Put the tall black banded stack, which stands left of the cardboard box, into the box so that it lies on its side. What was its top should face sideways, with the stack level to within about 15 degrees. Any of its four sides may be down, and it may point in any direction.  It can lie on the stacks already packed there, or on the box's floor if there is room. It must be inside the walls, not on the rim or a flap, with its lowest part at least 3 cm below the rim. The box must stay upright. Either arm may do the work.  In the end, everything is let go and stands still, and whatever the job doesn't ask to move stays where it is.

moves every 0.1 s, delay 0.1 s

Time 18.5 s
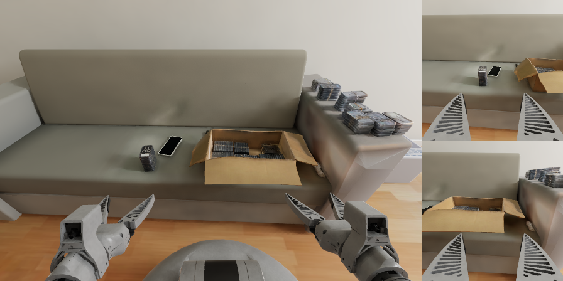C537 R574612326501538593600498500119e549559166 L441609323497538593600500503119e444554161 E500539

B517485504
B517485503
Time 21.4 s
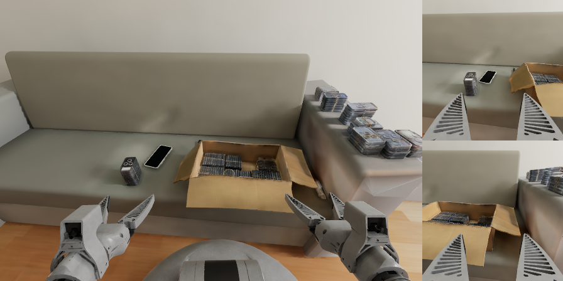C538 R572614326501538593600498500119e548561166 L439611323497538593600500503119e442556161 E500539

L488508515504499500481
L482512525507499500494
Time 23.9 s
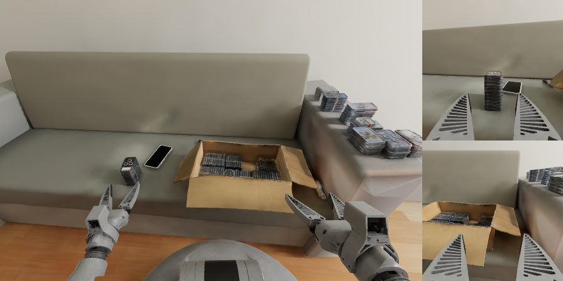C538 R572614326501538593600498500119e548561166 L410642360491504599600500509099e434599204 E500539

L498496530
L499498534500502500500
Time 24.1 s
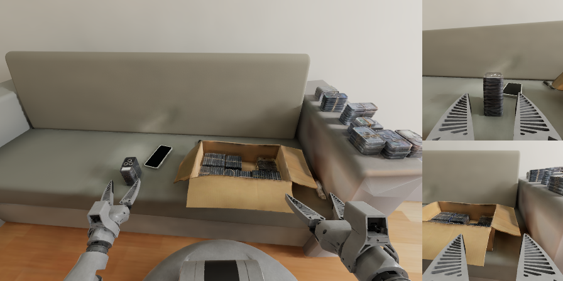C538 R572614326501538593600498500119e548561166 L409641365492503600600500508099e433600208 E500539

L500500532
L501500529
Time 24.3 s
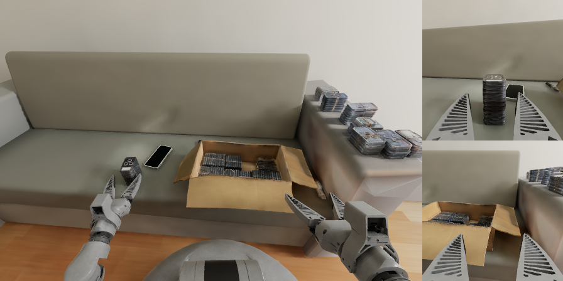C538 R572614326501538593600498500119e548561166 L408641371493503600600500507099e431602213 E500539

L502500522
L502501516
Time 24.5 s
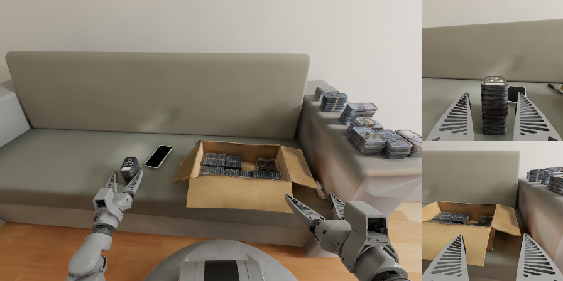C538 R572614326501538593600498500119e548561166 L408641377493503600600500507099e430603217 E500539

L502502508500500501460
L502502503500500501460
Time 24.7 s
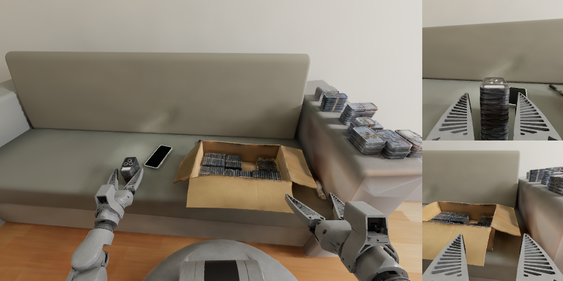C538 R572614326501538593600498500119e548561166 L408641379493503600600500507089e430603219 E500539

L502501501499500501460
L502502501499500500460
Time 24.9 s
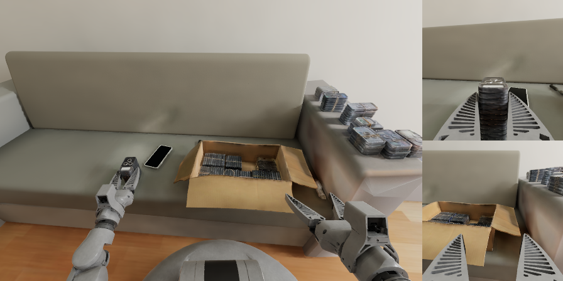C538 R572614326501538593600498500119e548561166 L408641380493502600600500507062e430603220 E500539

L502501500500500500460
L502502499500500500460
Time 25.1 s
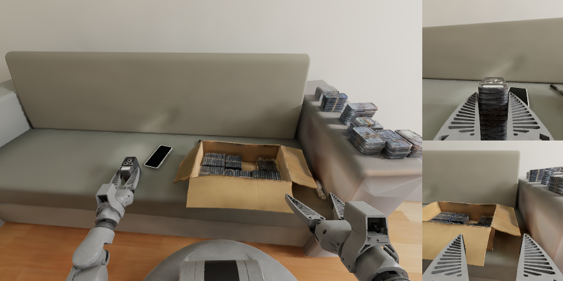C538 R572614326501538593600498500119e548561166 L408641380493503600600500507062e430603220 E500539

L502501500
L502501500
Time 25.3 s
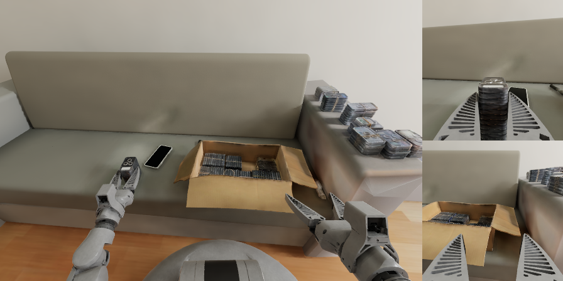C538 R572614326501538593600498500119e548561166 L408641380493502600600500507062e430603220 E500539

hold
hold
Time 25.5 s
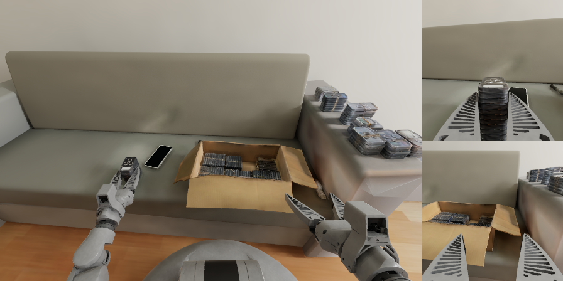C538 R572614326501538593600498500119e548561166 L408641380493503600600500507062e430603219 E500539

hold
L502488500496504500490
L502476500493508500490
L501463498491511501490
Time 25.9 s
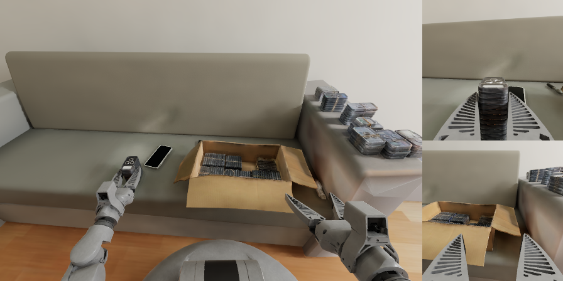C538 R572614326501538593600498500119e548561166 L410639380497507600600500503062e428602217 E500539

L504459498489514501490
L508459498488515502490
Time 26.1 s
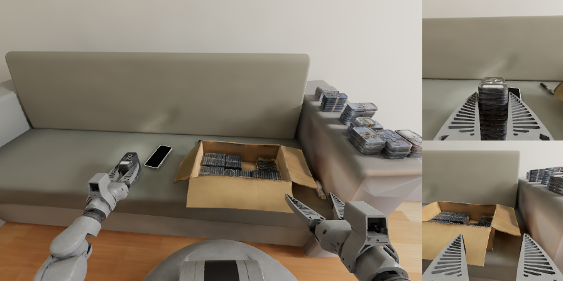C538 R572614326501538593600498500119e548561166 L410632380505515599600500495062e422599214 E500539

L510462499488515503490
L513465499488515503490
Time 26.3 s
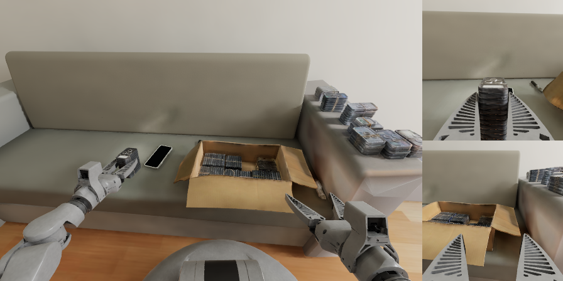C538 R572614326501538593600498500119e548561166 L411625379515524596599500484062e413594213 E500539

L513465501489515504490
L515467502489515505490
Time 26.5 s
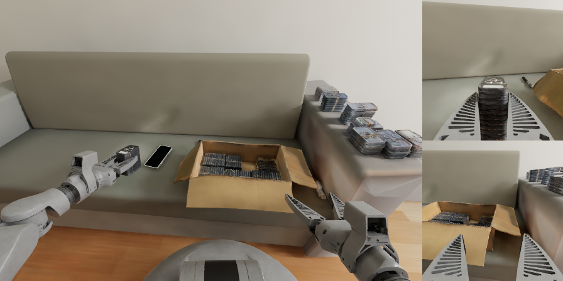C538 R572614326501538593600498500119e548561166 L414620379525534591597500474062e405589216 E500539

L516469502490515505490
L520471502490515506490
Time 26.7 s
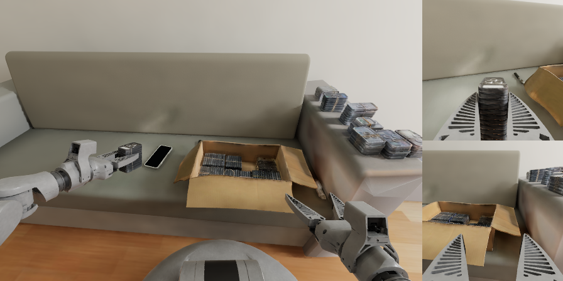C538 R572614326501538593600498500119e548561166 L418615378533543584593499464062e397584222 E500539

L521474502490514507490
L526478501490515507490
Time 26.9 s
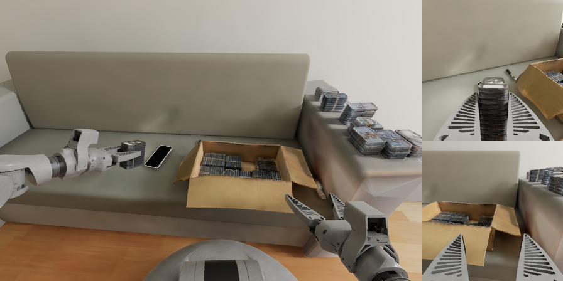C538 R572614326501538593600498500119e548561166 L422612378539551576589500454062e390577230 E500539

L527479501491515507490
L528480502492514508490
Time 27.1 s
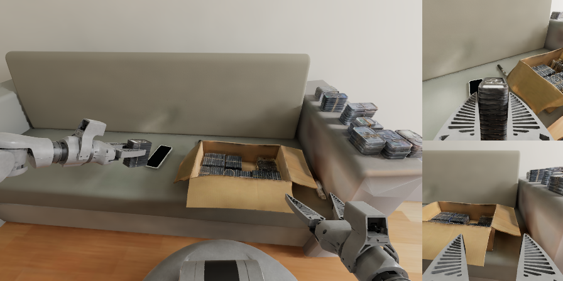C538 R572614326501538593600498500119e548561166 L428610377545559567583499445062e385569239 E500539

L529480502492514509490
L530480503493514509490
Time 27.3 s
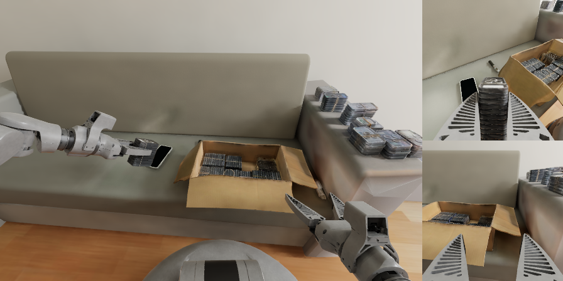C538 R572614326501538593600498500119e548561166 L435609376548567557577499436061e382561248 E500539

L529478505495513509490
L517477507499508505490
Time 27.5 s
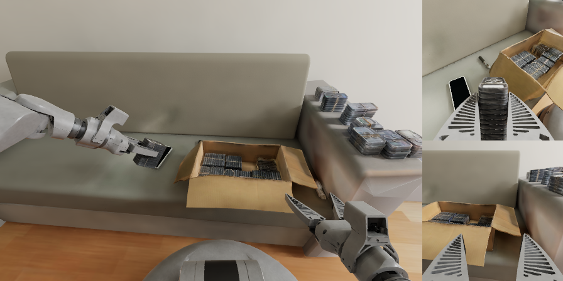C538 R572614326501538593600498500119e548561166 L443610375549574546570498429061e381553257 E500539

L517477509500507505490e502473528
L528490502495511508490e508471540
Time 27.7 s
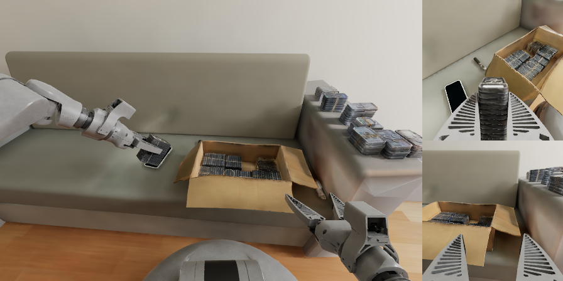C538 R572614326501538593600498500119e548561167 L447608376548577542566499425061e382547264 E500539

L522480506498508505490
L522473513501508505490
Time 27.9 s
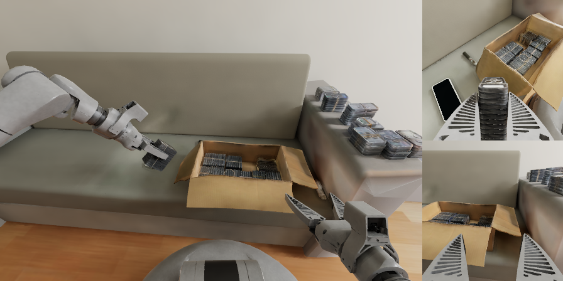C538 R572614326501538593600498500119e548561166 L452609374547582533560498420061e383543272 E500539

L532490503497511507490
L528483506499509505490
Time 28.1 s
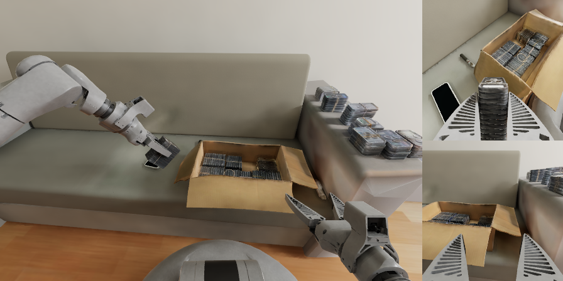C538 R572614326501538593600498500119e548561167 L457609374544585528555499416061e386540278 E500539

L528482507499509506490e516471531
L533490503497511508490e524466538
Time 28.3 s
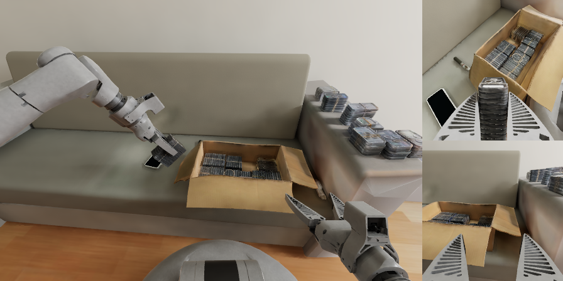C538 R572614326501538593600498500119e548561167 L462608374542588523549499413061e389536285 E500539

L527480507500509505490
L527482508501509506490
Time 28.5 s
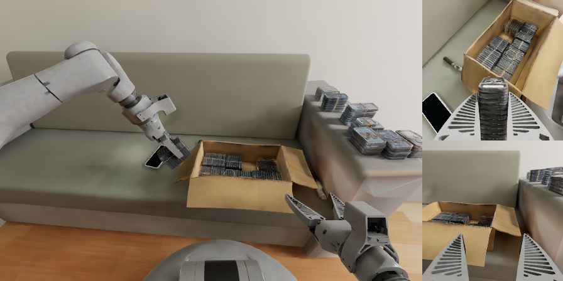C538 R572614326501538593600498500119e548561167 L468608374538591517542499409061e394530293 E500539

L533493502498512509490
L529491502499510505490
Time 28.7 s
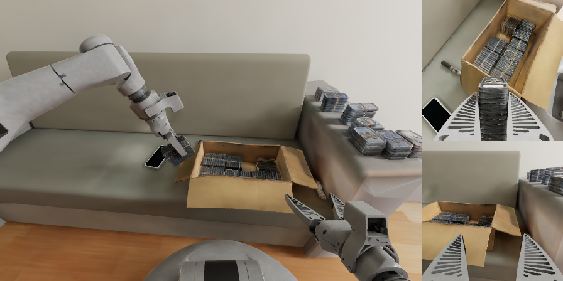C538 R572614326501538593600498500119e548561166 L473608374533593512536499407061e398527298 E500539

L530488505500510506490e531468521
L532497501498512510490e545463526
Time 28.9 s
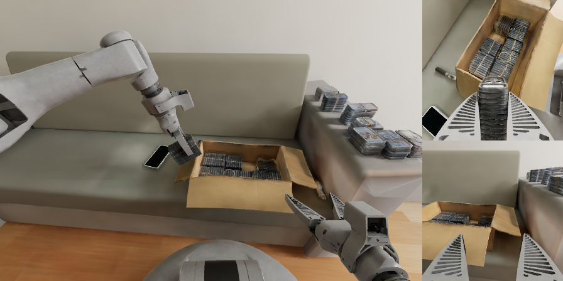C538 R572614326501538593600498500119e548561167 L478608374530595508530499405061e405522304 E500539

L528486506501509505490
L529489503501510506490
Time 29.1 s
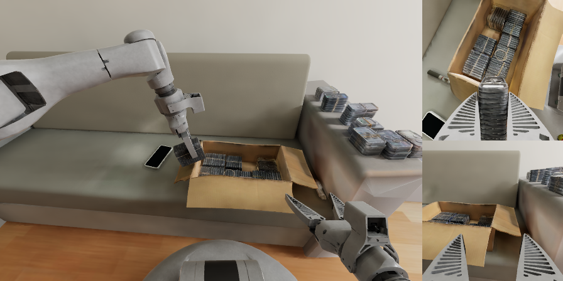C538 R572614326501538593600498500119e548561166 L484608374524597505523499403061e413516309 E500539

L532500499499513510490
L528496500500510506490e540475510
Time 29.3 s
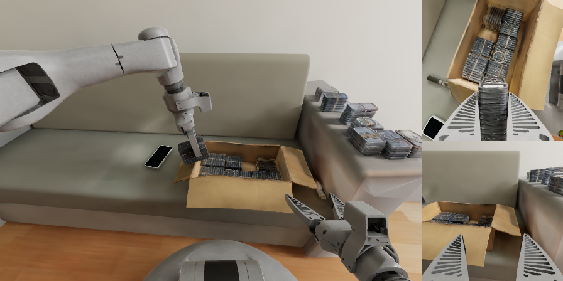C538 R572614326501538593600498500119e548561166 L488609374518598503516500401061e420513312 E500539

L525495501500509505490e538475505
L523495504501509507490
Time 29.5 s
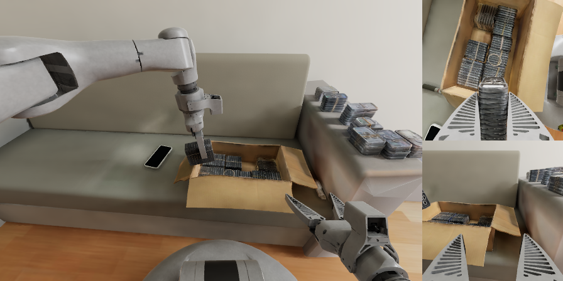C538 R572614326501538593600498500119e548561166 L492610374513599501510499400061e429509314 E500539

L527496499500510507490
L518497499500506504490
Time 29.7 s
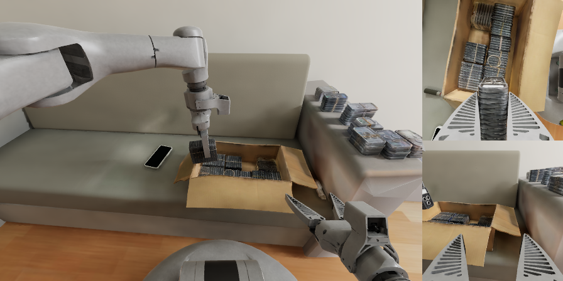C538 R572614326501538593600498500119e548561166 L497610374508600500504500400061e437506315 E500539

L515498500501505503490
L512500500501505503490e526485496
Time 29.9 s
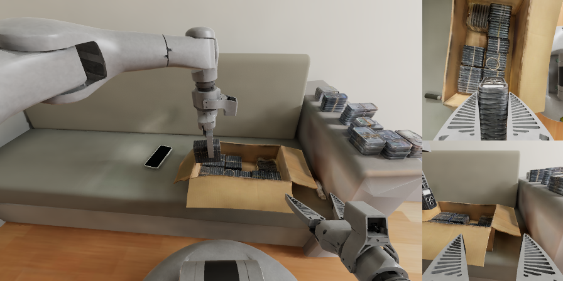C538 R572614326501538593600498500119e548561166 L500610374505600500500500400061e443505316 E500539

L513499498500505503490e528482495
L513492504502505502490
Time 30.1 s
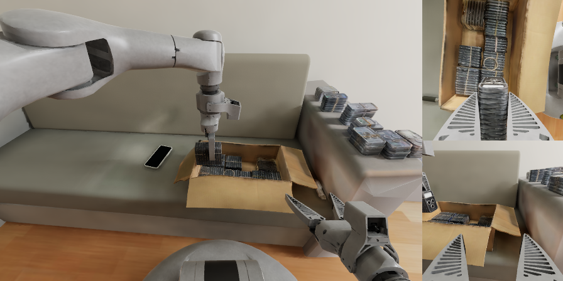C538 R572614326501538593600498500119e548561166 L501612373501600499497499400061e447503315 E500539

L512496501501504502490
L509499499500503502490
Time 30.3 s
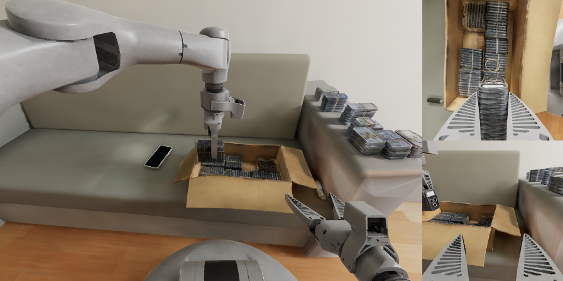C538 R572614326501538593600498500119e548561166 L503611374499600500494500400061e452501315 E500539

L508499499e518490495
L507499499500503501490e518488494
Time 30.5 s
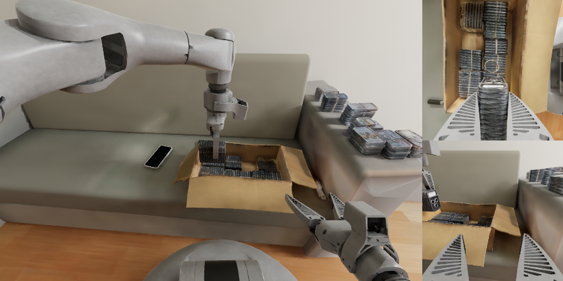C538 R572614326501538593600498500119e548561166 L504612373498600500493500400061e455500314 E500539

L509494503501503501490
L509496501
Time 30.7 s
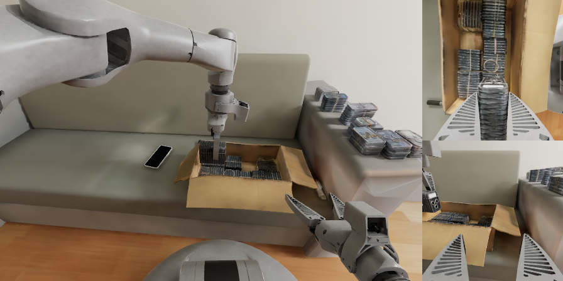C538 R572614326501538593600498500119e548561166 L505612374496600501491500400061e458499313 E500539

L505498498
L503498498e504495497
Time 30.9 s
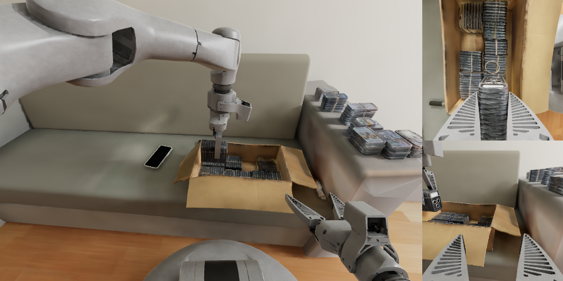C538 R572614326501538593600498500119e548561166 L506611374496600501490501400061e460498313 E500539

L502498497e504495497
L504496500
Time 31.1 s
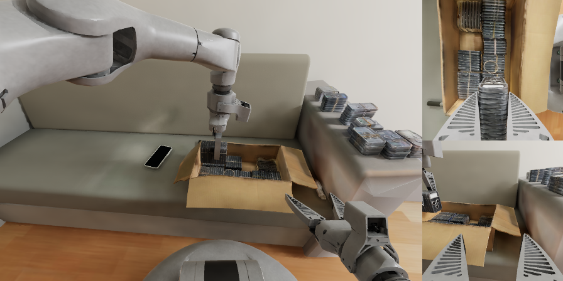C538 R572614326501538593600498500119e548561166 L505612374496600500491500400061e460498313 E500539

L504497499
L503498499
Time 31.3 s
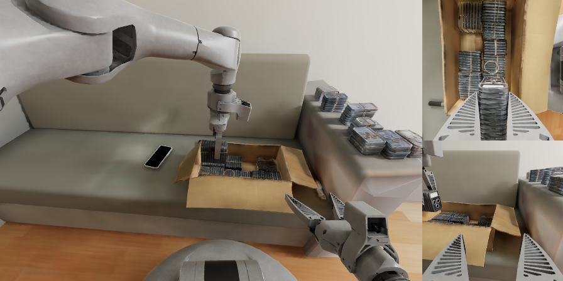C538 R572614326501538593600498500119e548561166 L506611374496600500490500400061e461498313 E500539

hold
hold
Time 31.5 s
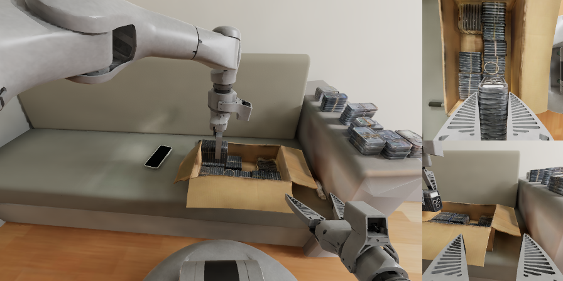C538 R572614326501538593600498500119e548561166 L506611374496600501490500401061e461497313 E500539

hold
hold
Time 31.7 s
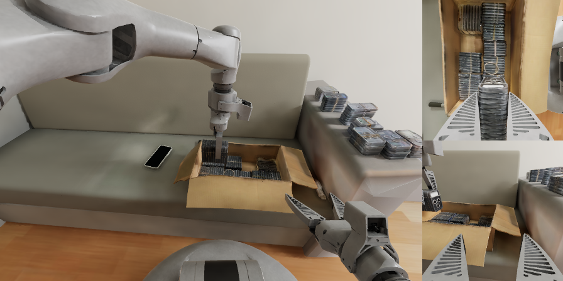C538 R572614326501538593600498500119e548561166 L507611374496600500490500401061e461497312 E500539

hold
hold
